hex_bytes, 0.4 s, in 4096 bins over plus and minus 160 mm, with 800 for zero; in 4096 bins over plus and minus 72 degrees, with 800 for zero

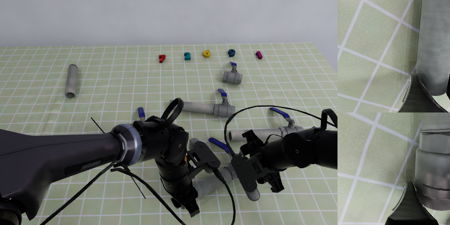R 190 528 244, -18 93 33, -40 -38 84, 43. L 20 521 159, 15 98 -12, 44 -18 -88, 32. Camera 551, -2 78 62, 100 2 0

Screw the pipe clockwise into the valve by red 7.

800800800800800800B21800858818B827EF840C9C
